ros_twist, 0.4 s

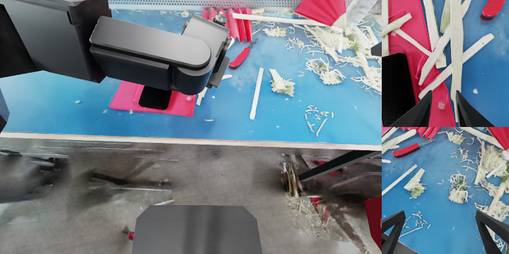R 520 -366 174, 58 27 -77, 42 -91 1, 99. L 550 5 56, 46 1 -89, -35 -92 -19, 32. Base. Camera 219 25 373, 50 0 -87, 0 -100 0

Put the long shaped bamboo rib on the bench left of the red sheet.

right_twist: {linear: {x: 0.000, y: 0.000, z: 0.000}, angular: {x: 0.00, y: 0.00, z: 0.00}}
right_gripper: {position: 0.099}
left_twist: {linear: {x: -0.010, y: -0.010, z: -0.007}, angular: {x: 0.01, y: -0.01, z: 0.01}}
left_gripper: {position: 0.033}
cmd_vel: {linear: {x: 0.000, y: 0.000}, angular: {z: 0.000}}
